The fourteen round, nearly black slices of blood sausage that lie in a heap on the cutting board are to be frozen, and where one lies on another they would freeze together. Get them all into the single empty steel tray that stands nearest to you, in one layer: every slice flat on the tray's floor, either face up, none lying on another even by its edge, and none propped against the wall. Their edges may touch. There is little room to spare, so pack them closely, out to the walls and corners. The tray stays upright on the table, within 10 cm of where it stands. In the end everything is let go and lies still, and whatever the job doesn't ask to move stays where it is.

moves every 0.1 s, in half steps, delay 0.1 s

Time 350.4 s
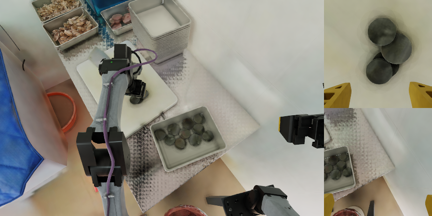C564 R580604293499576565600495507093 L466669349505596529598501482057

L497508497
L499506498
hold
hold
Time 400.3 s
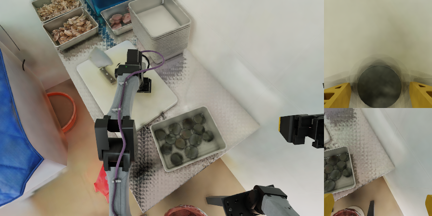C564 R580604293499576565600495507093 L470685364501593537600500497057

L498504499498500501482
L499502498498500501489
L499504496498500501495
L498504493498500501495
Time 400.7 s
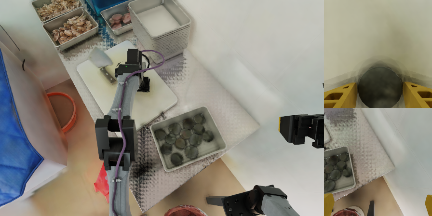C564 R580604293499576565600495507093 L470685365501593538600500496044

L498504493
L499456498506500500506
L499410502516500500500
L503372503523500500500
L508334502531500500500
L534324490530496495500
L560330476525492492500
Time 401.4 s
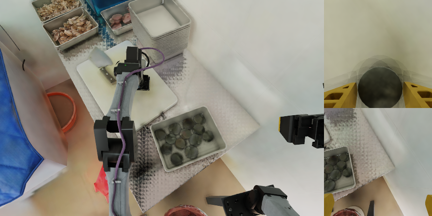C564 R580604293499576565600495507093 L471673366502589545600499497044

L609376448510486486500
L644426424494482482500
L661456397485478479500
L659462382480472480500
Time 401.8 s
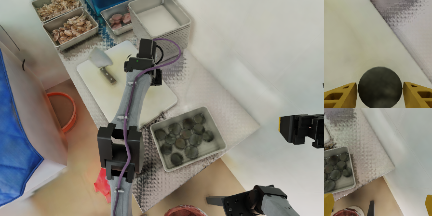C564 R580604293499576565600495507093 L492668359506590543600493499044

L641454369482466483500
L630440366485462486500
L616434357487458488500
L607436350488456491500
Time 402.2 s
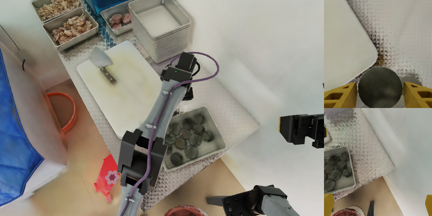C564 R580604293499576565600495507093 L522669337508595531599488512044

L591444340487456495500
L578448334486456496500
L557450345490456499500
L540452355493458502500
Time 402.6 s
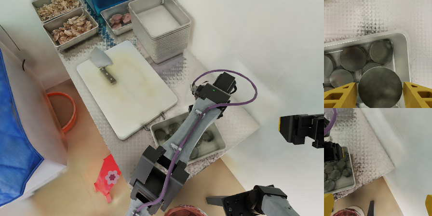C564 R580604293499576565600495507093 L539668315506597524596489524044

L516474384495462503500
L501496409499466504500
L483540446498474508500
L479570476500480508500
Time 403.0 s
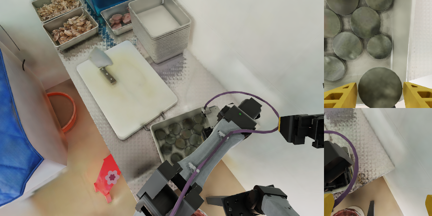C564 R580604293499576565600495507093 L544674298498599516593496535044

L485562494505486503500
L496554499508490500500
L500538500511492499500
L498528499509494498500
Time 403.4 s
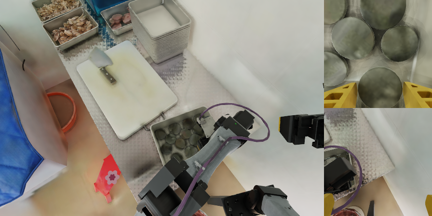C564 R580604293499576565600495507093 L542686296496599516592497540044

L498510499508494500500
L498498499508496500500
L496492499506496502500
L493492496505496503500
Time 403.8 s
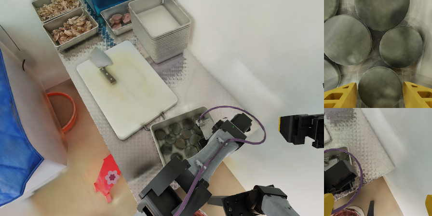C564 R580604293499576565600495507093 L543687297498598517591495540044

L491492496505496505500
L491492496505496505500
L491492496
L491492496
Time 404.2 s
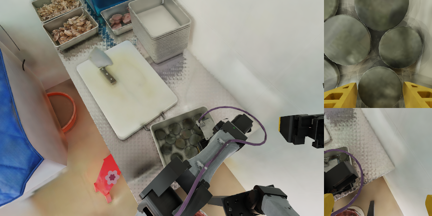C564 R580604293499576565600495507093 L542687296496598519591496541044

L494490498
L498488501
L502488501
L502488501
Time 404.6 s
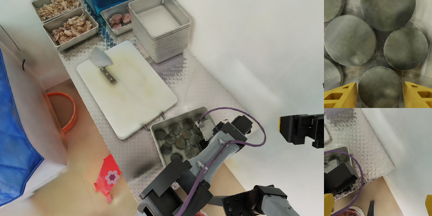C564 R580604293499576565600495507093 L542688296495598519591497542044

L502488501
L502488501
L502488501
L502488501
L500492500
L500496500
hold
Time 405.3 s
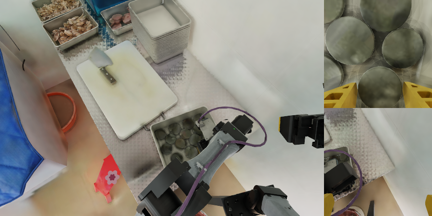C564 R580604293499576565600495507093 L542686296496598520591495542044

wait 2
L496502499
L492504498498500501500
L492504498
L492504498
L492504498
L492504498
L495504497
L497502497
hold
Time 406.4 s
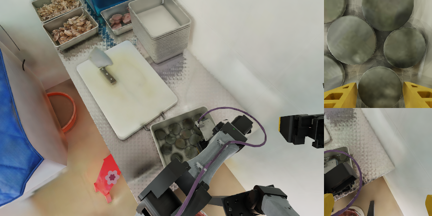C564 R580604293499576565600495507093 L541687296495598519591496542044

hold
hold
L498500499
L496500501
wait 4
L498506501498500501500
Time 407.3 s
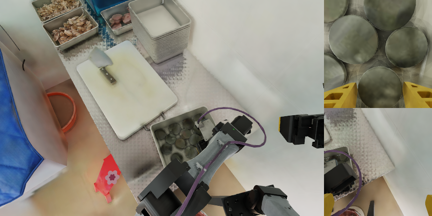C564 R580604293499576565600495507093 L541687296495598519591496542044

L498512499495500503500
L498514499
L498518499
L500522500495500503500
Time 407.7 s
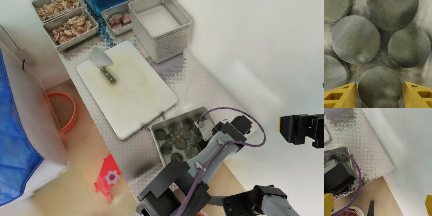C564 R580604293499576565600495507093 L541687296494598519591497542044

L498528499495500505500
L499532498495498505500
L497536497494498507500
L497540497492498506500
L497544497492498508500
L495548495491498510500
L493552494491498510500
L493552494491498510500
L495548495492498508500
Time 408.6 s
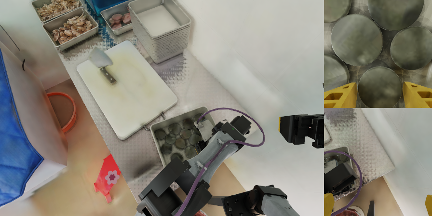C564 R580604293499576565600495507093 L540688295493598517591499542044

L497546495492500508500
L497546495492500508500
L497546495492498508500
L497544495492498508500
L497544495492498508500
L500500500500500500500
L500500500500500500500
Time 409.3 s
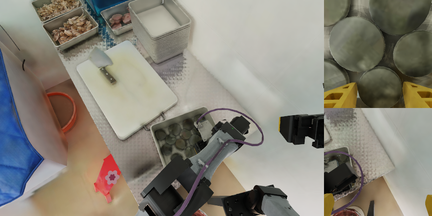C564 R580604293499576565600495507093 L540690295491598516591501541044

hold
hold
L500502500500500500514
hold
L500502500500500500496
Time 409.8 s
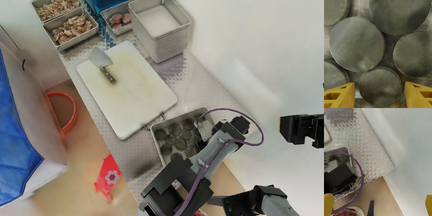C564 R580604293499576565600495507093 L540690295491598516591501541056

L500502500500500500490
L500502500500500500495
hold
hold
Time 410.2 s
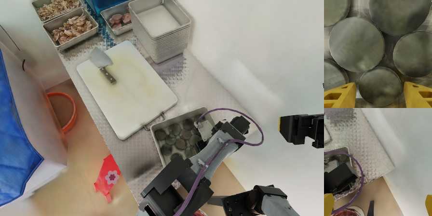C564 R580604293499576565600495507093 L540690295491598516591501541046

hold
L505464505506500491500
L512428509514500485500
L513396512520500478500
L517364515526500472500
L512354516526500470500
L505360514525500474500
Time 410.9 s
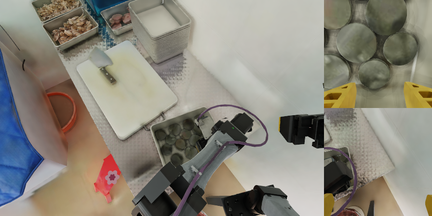C564 R580604293499576565600495507093 L541674297503596526590487541046

L485378519516502486523
L468388527510504494523
L444402541498506506513
L424414546492510516500
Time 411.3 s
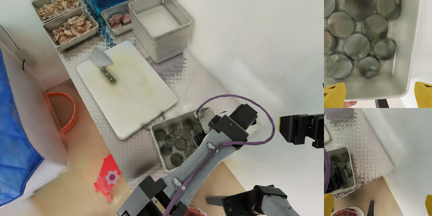C564 R580604293499576565600495507093 L538662301505596529590483541068

L415420534487512519500
L415440517481516524500
L426462499477516523500
L438470492478516519500
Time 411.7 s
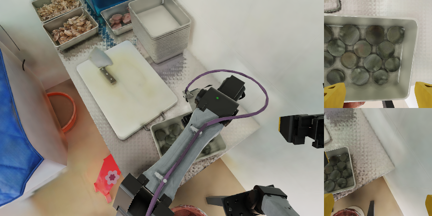C564 R580604293499576565600495507093 L525650308498597525592492539069

L459490489482512514500
L477504492485510511500
L493508494490508508500
L501504498495506503500
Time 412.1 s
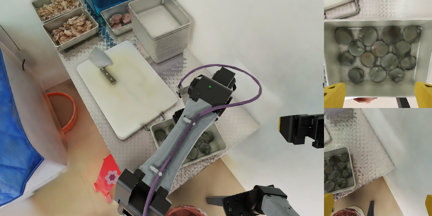C564 R580604293499576565600495507093 L520650307492598517593501536069

L502496501
L503492503
L504492501
L504492501
L503492503
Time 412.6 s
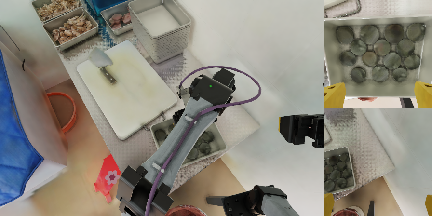C564 R580604293499576565600495507093 L520650307492598516594502535069

L501492502
L501494502
hold
hold
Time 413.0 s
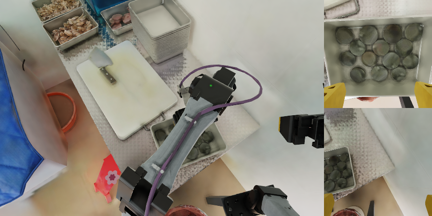C564 R580604293499576565600495507093 L520649307493598517594501534069

hold
hold
hold
hold
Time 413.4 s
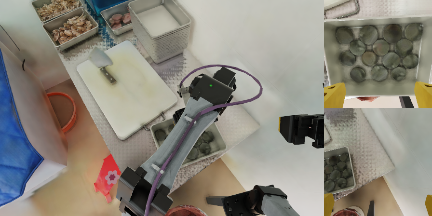C564 R580604293499576565600495507093 L520649307493598517594501534069

hold
hold
hold
hold
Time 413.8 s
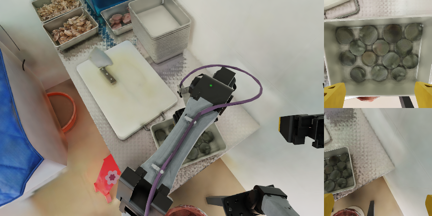C564 R580604293499576565600495507093 L520649307493598517594501534069

hold
hold
hold
hold
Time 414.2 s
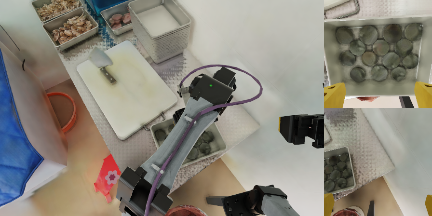C564 R580604293499576565600495507093 L520649307493598517594501534069

done
